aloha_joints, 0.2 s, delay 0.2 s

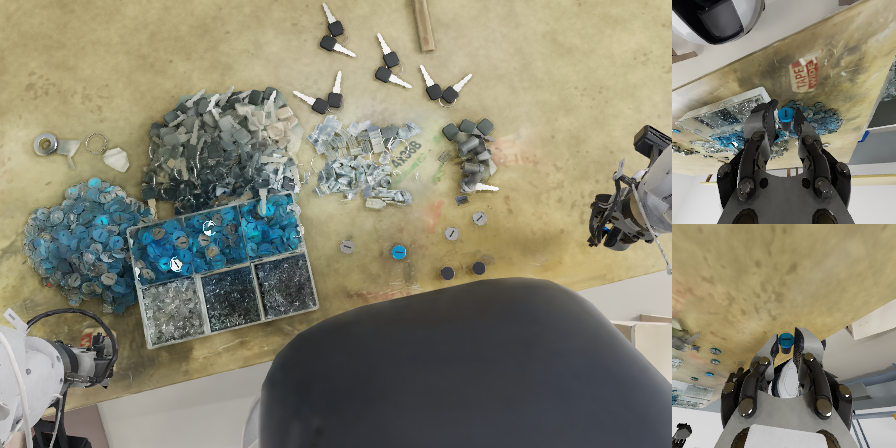R joints -107 44 73 -123 86 30 12, 260 -393 47, -1 0 -100, -68 -73 0, 19. L joints 111 87 -60 -142 134 18 -6, 204 356 108, 4 -2 -100, 28 96 -1, 19. Camera 187 30 920, 17 -3 -99, -18 -98 0
[1.945, 1.518, -1.051, -2.476, 2.337, 0.307, -0.097, 0.16, -1.865, 0.769, 1.274, -2.141, 1.508, 0.526, 0.213, 0.16]

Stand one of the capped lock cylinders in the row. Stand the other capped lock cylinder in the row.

[1.900, 1.532, -1.037, -2.487, 2.344, 0.323, -0.095, 0.00, -1.864, 0.839, 1.288, -2.244, 1.282, 0.443, 0.174, 0.00]
